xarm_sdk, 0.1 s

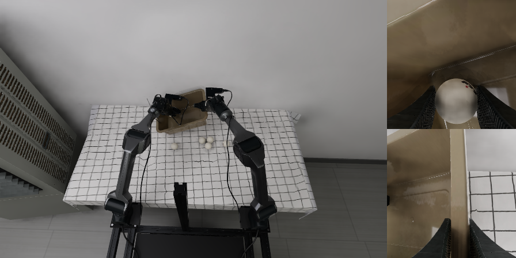R 526 -60 165, 55 17 -82, 10 -99 -13, 13. L 569 137 41, 38 -12 -91, -18 -98 6, 38. Camera -199 -10 1053, 55 1 -84, 3 -100 1
right.set_servo_cartesian([526.2, -59.9, 165.1, -170.6, -34.2, 0.6])
right.set_gripper_position(108)
left.set_servo_cartesian([568.6, 137.5, 40.6, 176.4, -23.6, -8.9])
left.set_gripper_position(325)

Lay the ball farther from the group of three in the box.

right.set_servo_cartesian([526.3, -59.8, 165.1, -170.6, -34.3, 0.6])
right.set_gripper_position(0)
left.set_servo_cartesian([571.0, 135.1, 44.7, 176.5, -24.3, -8.9])
left.set_gripper_position(281)
